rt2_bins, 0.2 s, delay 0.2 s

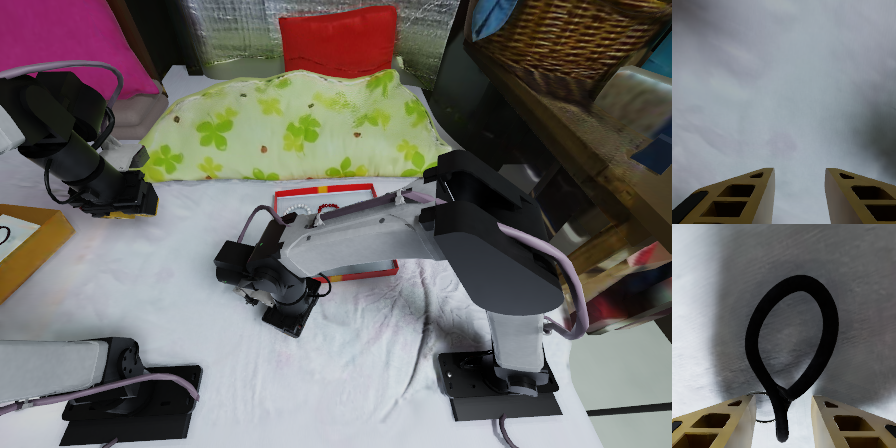R 114 48 12, -1 -3 -100, 90 -44 0, 27. L 266 329 165, 23 2 -97, 7 -100 -1, 24. Camera -75 -1 556, 61 -6 -79, -5 -100 3

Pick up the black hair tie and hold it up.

0 127 128 128 128 127 128 255 128 128 128 128 128 128 188
